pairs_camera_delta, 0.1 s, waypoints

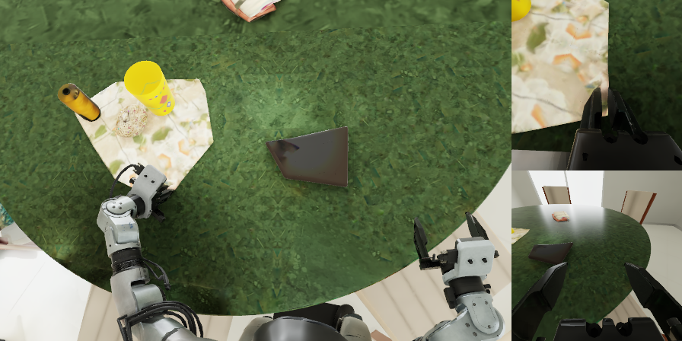R 332 89 678, -5 -84 54, 99 -11 -7, 82. L -207 47 910, 45 -26 85, 78 58 -24, 9. Camera 866, -11 -29 -95

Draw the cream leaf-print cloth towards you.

R: position x=+0 y=+0 z=+0 | L: position x=+14 y=+12 z=-11 rotation rx=-1.4 ry=+1.2 rz=-0.6 grip=-8
